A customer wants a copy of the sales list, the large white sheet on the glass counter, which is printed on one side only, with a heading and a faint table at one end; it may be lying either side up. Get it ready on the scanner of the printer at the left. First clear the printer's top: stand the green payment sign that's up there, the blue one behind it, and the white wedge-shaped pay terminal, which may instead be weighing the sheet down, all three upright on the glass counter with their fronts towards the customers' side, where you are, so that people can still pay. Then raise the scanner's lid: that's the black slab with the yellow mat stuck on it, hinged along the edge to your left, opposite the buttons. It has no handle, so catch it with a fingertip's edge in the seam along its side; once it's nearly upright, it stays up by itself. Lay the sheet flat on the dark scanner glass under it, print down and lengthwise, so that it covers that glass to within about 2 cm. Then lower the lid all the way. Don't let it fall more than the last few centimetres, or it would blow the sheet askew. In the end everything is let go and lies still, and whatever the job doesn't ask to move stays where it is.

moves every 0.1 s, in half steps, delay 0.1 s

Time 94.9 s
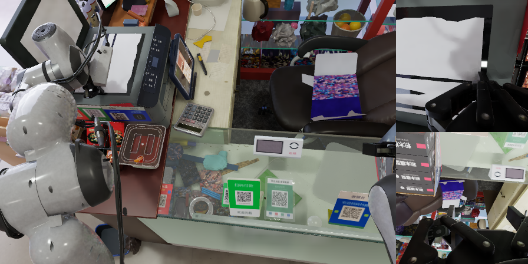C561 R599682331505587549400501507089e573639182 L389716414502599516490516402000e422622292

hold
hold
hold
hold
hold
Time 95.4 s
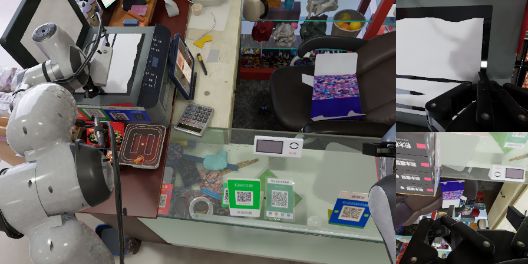C561 R599682331505587549400501507089e573639182 L389716414502599516490516402000e422622292

hold
hold
hold
hold
hold
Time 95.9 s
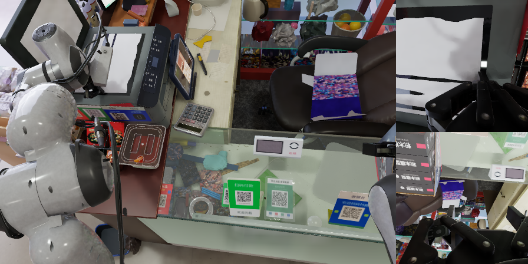C561 R599682331505587549400501507089e573639182 L389716414502599516490516402000e422622292

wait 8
L500482498
L498464492
L498434478505496493514
L496410462509490486505
L493410444520480467516
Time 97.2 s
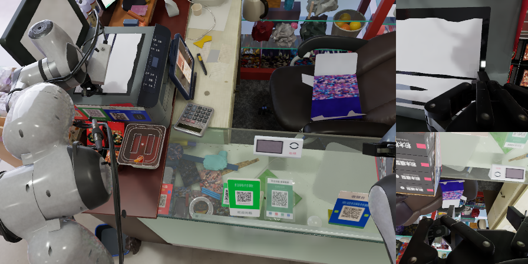C561 R599682331505587549400501507089e573639182 L389711413502599517491517402007e422620289

L493422428529470451507
L493444416537464439524
L494460409540464437515
L490466414544462438525
L489466418546460437517
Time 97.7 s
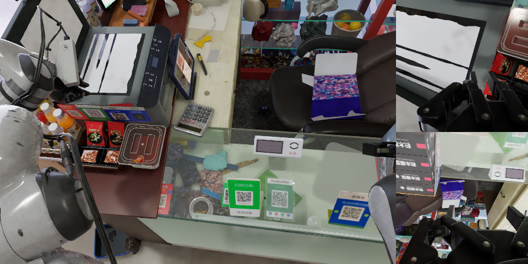C561 R599682331505587549400501507089e573639182 L385697402526590536520532407030e419614272

L479464429546458437519
L469462437547456439510
L453460450545454440515
L441460463543452442507
L426458478541452442509
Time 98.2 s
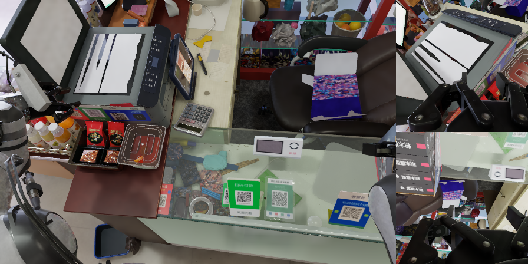C561 R599682331505587549400501507089e573639182 L379689391544560567559537428056e417612256

L416458489541452441500
L401458504541452441500
L389460515539450441500
L380466523535450444500
L375472530534452446500
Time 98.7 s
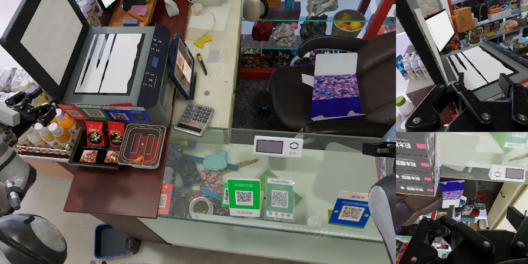C561 R599682331505587549400501507089e573639182 L362678391534520592591515463062e414612255

L391480545528458456500
L404486559521464463500
L434494565512476477500
L454500565506484489500
L471506549501490496500
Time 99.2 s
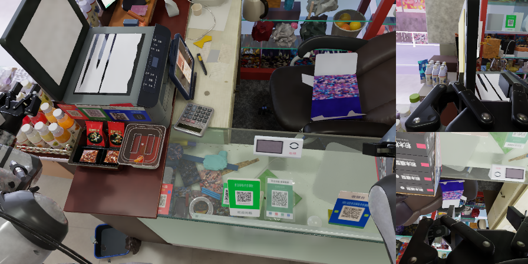C561 R599682331505587549400501507089e573639182 L350674397519500598598497481062e413613262

L479508535500494498500
L480508521
L479508515500494500500
L480508512500494502500
L480508510500494502500
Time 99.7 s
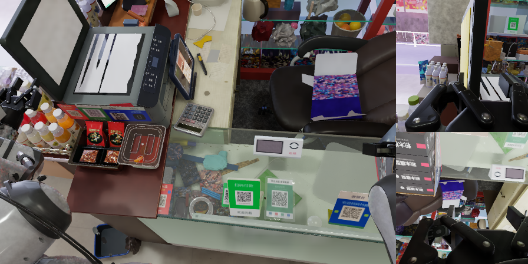C561 R599682331505587549400501507089e573639182 L349674401518499598598495482062e413614267

L484508510
L487508507
L491506504
L494502499
L497500496
